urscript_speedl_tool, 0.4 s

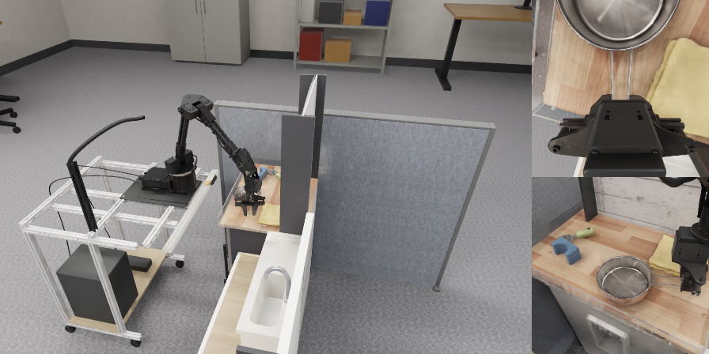R -58 789 991, -2 100 0, 99 2 10, 18. Camera 821, 0 55 84, 100 0 0

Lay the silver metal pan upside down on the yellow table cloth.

speedl(in_tool([0.000, -0.006, -0.052, 0.03, -0.01, -0.01]), a=5)
rq_move(255)
